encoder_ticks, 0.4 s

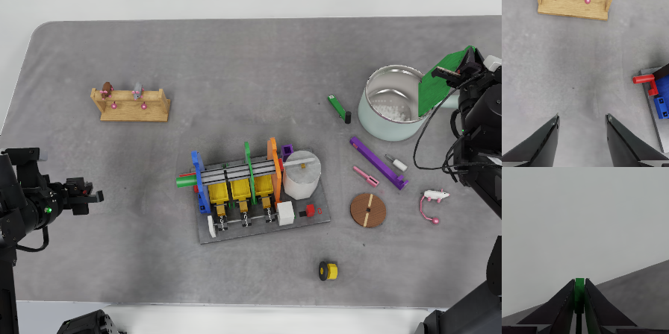R joints -12 100 57 45 -5 18, 530 -397 234, 99 -15 -4, -15 -94 -29, 7. L joints 19 54 58 -57 19 10, 251 332 214, 59 -9 -80, 2 -99 12, 33. Camera -1 2 866, 41 4 -91, 2 -100 -3
1910,3188,2693,2561,1987,2250,7,2259,2667,2706,1399,2260,2160,33

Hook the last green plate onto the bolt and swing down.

1909,3139,2783,2432,1975,2241,0,2259,2667,2706,1399,2260,2160,34
